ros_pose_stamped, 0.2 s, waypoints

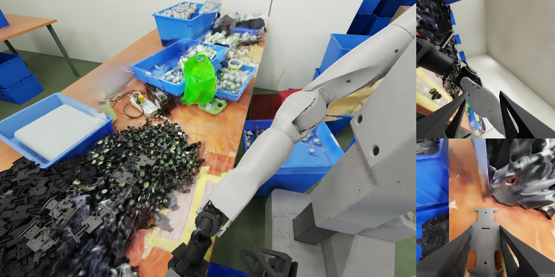R 572 414 14, 28 72 -63, 94 -35 1, 49. L 403 321 168, 86 -34 39, -43 -5 90, 60. Camera 480 431 676, 15 -65 -74, -97 -22 0
right_pose: {position: {x: 0.5718, y: 0.4144, z: 0.0142}, orientation: {x: -0.741, y: -0.516, z: -0.355, w: 0.242}}
right_gripper: {position: 0.0495}
left_pose: {position: {x: 0.4030, y: 0.3212, z: 0.1681}, orientation: {x: 0.485, y: 0.263, z: 0.536, w: 0.639}}
left_gripper: {position: 0.0603}

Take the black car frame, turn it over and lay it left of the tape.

right_pose: {position: {x: 0.5721, y: 0.4144, z: 0.0144}, orientation: {x: -0.741, y: -0.516, z: -0.355, w: 0.242}}
right_gripper: {position: 0.0657}
left_pose: {position: {x: 0.4031, y: 0.3214, z: 0.1679}, orientation: {x: 0.485, y: 0.263, z: 0.537, w: 0.638}}
left_gripper: {position: 0.0617}
